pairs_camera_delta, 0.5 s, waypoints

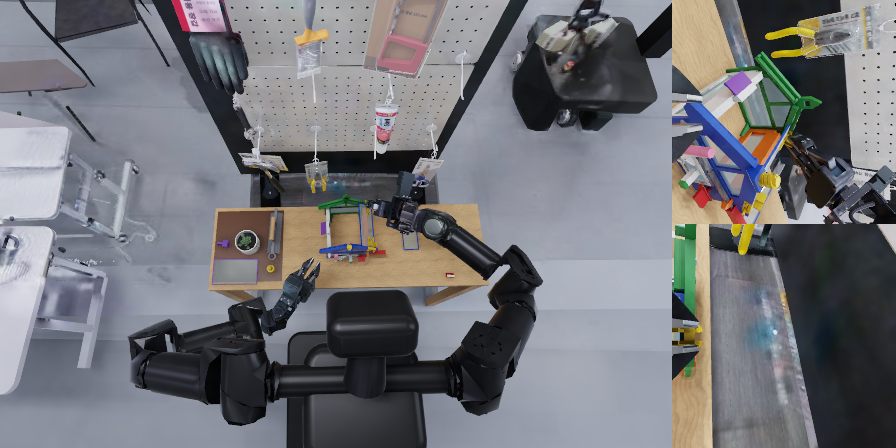R 123 -69 1259, -45 -22 86, 86 12 49, 13. L -72 132 1169, 46 -68 58, 87 46 -16, 17. Camera 1354, 0 -32 -95

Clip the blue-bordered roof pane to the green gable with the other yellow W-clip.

R: position x=+0 y=+0 z=+0 rotation rx=+0.0 ry=-0.1 rz=-0.2 grip=+22 | L: position x=+0 y=+0 z=+0 rotation rx=-0.3 ry=-0.2 rz=+0.1
